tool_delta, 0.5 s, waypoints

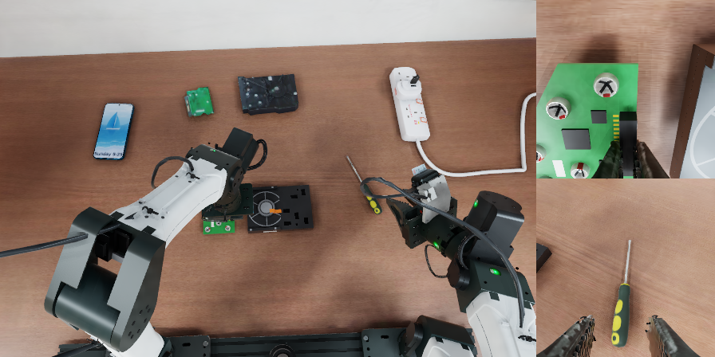R 252 663 213, -37 58 72, 89 1 45, 31. L -89 757 213, 1 100 -2, 100 -1 6, 9. Camera 788, -1 93 36, 100 1 0

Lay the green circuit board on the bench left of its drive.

R500500500500500500501 L501497505501499501491
